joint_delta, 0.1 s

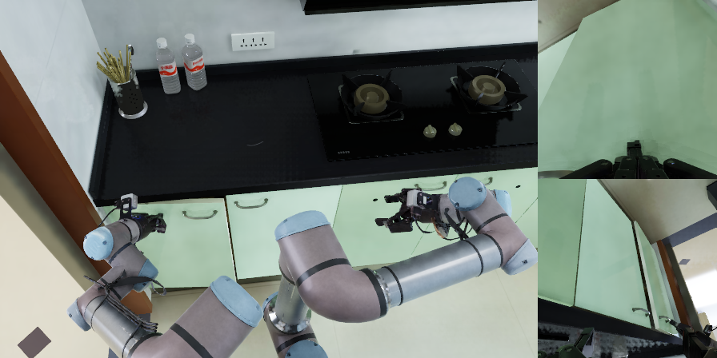R joints 13 -85 87 -43 -56 -144, 351 -435 51, 40 73 -55, -83 55 13, 88. L joints -46 -76 -138 -37 47 64, 492 214 -96, 65 -33 -68, 46 89 0, 0. Camera -262 -51 1083, 59 -7 -80, -11 -99 0

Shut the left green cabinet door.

R500500500500500500499 L496492496525498481500
